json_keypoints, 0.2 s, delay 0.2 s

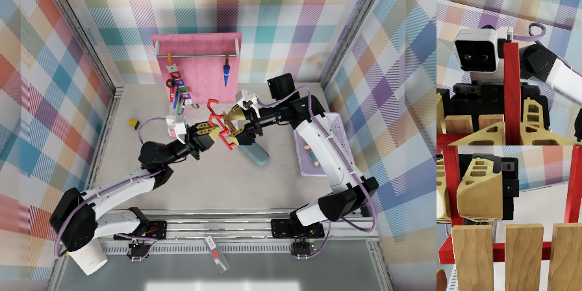R 231 -39 377, -10 93 -35, 97 2 -24, 81. L 203 6 411, 22 -86 46, -95 -9 29, 7. Camera -161 1 954, 50 0 -87, -1 -100 -1
{"right": {"points": [242.8, -151.1, 418.9, 181.5, -40.1, 389.5, 279.8, -38.3, 365.4]}, "left": {"points": [176.5, 108.9, 355.7, 190.3, 4.7, 415.0, 215.6, 7.0, 407.2]}}

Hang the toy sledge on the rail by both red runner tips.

{"right": {"points": [234.9, -177.9, 426.7, 183.4, -61.9, 396.7, 283.0, -68.2, 375.1]}, "left": {"points": [174.4, 113.8, 357.0, 189.7, 11.5, 418.7, 208.9, 13.1, 413.3]}}
